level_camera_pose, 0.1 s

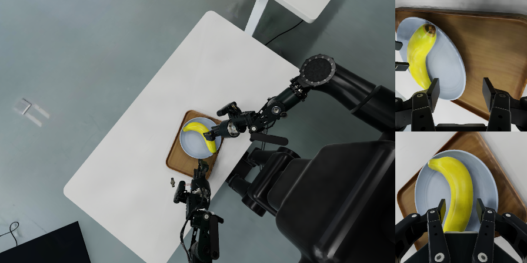R 58 845 105, -53 85 2, 71 43 55, 53. L 8 824 -49, -4 81 58, -34 54 -77, 56. Camera 909, 1 99 12, 100 -1 0
R514711276447585502571543555053 L502706238496581558466554423056

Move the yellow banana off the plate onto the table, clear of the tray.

R520705278447585502571544555054 L505705245494581559456551426057
